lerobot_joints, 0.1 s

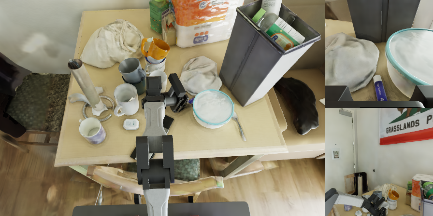R joints 1 156 125 -19 62 46, 596 -129 10, 31 -88 -36, -94 -33 1, 32. Camera 149 -9 788, 48 -2 -88, -4 -100 0
{"j1.pos": 0.6, "j2.pos": 156.2, "j3.pos": 124.7, "j4.pos": -18.8, "j5.pos": 62.3, "j6.pos": 46.3, "grip.pos": 43}

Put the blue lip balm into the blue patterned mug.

{"j1.pos": 0.5, "j2.pos": 155.4, "j3.pos": 124.6, "j4.pos": -18.7, "j5.pos": 58.8, "j6.pos": 46.6, "grip.pos": 46}
